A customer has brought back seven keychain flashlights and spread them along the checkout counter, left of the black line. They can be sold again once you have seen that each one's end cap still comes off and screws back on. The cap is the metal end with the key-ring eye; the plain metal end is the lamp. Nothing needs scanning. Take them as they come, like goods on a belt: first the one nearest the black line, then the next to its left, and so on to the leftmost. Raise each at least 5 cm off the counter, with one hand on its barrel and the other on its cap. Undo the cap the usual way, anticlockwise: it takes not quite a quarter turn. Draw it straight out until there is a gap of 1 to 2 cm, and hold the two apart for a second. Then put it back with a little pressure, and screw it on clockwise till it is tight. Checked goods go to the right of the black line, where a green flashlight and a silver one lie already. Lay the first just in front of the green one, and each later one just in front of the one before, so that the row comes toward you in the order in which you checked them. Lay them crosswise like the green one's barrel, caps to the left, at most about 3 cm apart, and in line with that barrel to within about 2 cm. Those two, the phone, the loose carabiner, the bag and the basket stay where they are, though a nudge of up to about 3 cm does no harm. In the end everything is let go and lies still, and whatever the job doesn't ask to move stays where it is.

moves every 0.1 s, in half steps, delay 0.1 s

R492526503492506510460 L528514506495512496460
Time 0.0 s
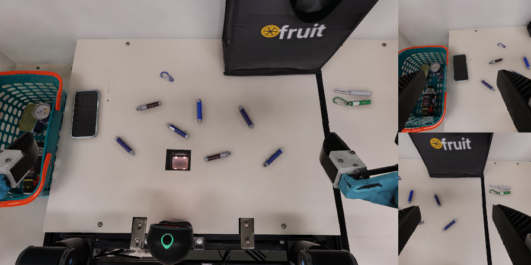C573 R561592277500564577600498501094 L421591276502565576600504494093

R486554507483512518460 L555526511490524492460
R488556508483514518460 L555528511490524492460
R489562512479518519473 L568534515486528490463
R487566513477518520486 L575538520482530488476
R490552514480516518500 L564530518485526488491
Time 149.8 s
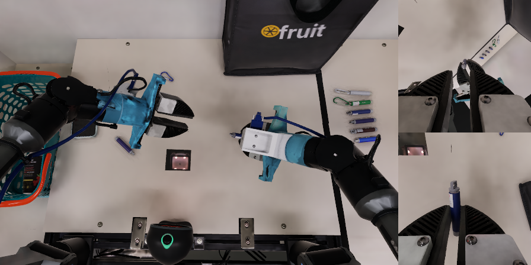C573 R524651292451578539521468592012 L495633298582558506539438568020

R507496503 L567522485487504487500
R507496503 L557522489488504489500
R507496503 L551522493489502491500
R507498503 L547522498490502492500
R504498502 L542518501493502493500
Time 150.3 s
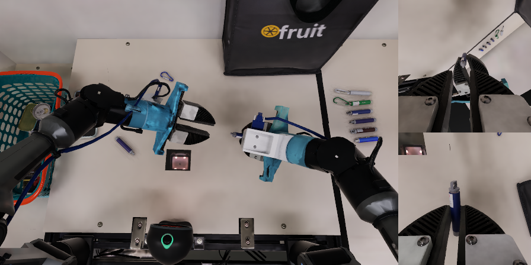C573 R525650292451577541522466591012 L507639294586551499535442574020

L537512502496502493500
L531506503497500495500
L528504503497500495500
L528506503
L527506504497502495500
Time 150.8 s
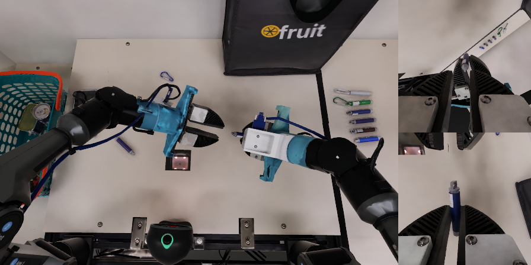C573 R525650292451577541523466591012 L511641294587548496534444576020

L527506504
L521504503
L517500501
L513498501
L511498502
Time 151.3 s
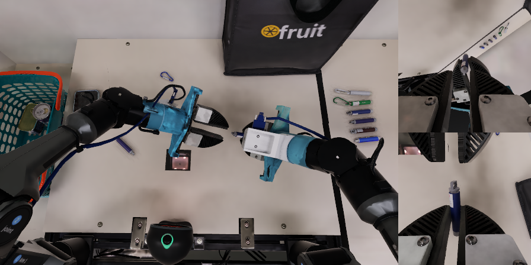C573 R525650292451577541523466591012 L514642294588547495534445577020

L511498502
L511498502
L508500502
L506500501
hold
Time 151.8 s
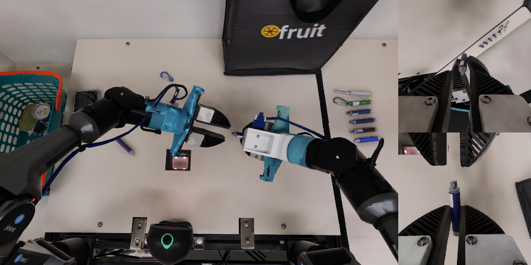C573 R525650292451577541523466591012 L515642294588547495534445576020

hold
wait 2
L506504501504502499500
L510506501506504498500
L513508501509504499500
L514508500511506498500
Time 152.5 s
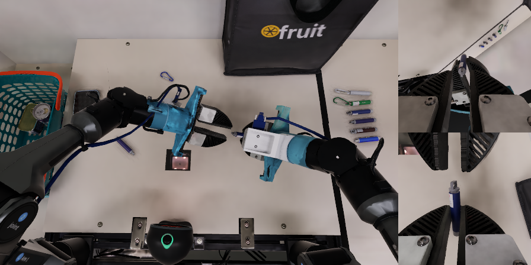C573 R525650292451577541523466591012 L516642294588546495534443575020

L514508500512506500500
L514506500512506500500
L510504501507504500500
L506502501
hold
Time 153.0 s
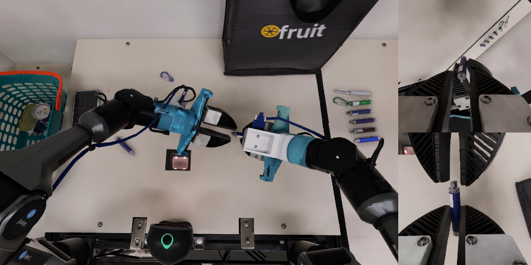C573 R525650292451577541523466591012 L519644294588546495537438569020

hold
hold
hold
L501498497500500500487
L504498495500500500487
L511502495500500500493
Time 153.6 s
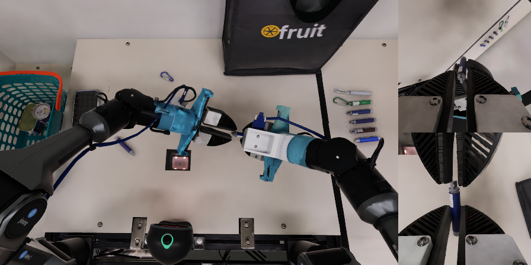C573 R525650292451577541523466591012 L519644294588546495537438569010

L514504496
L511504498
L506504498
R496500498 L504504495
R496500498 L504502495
